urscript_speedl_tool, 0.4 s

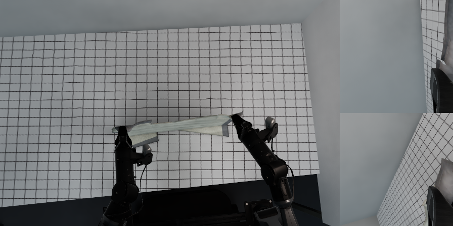R 222 1094 135, -42 47 78, 29 88 -38, 12. L -164 1104 95, -12 43 90, -9 89 -44, 12. Camera 1461, 0 99 14, 100 0 0

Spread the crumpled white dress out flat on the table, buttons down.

speedl(in_tool([0.048, 0.005, 0.136, -0.18, -0.04, 0.06]), a=5) # right
rq_move(255) # right
speedl(in_tool([0.002, 0.010, 0.146, -0.19, 0.02, 0.01]), a=5) # left
rq_move(255) # left
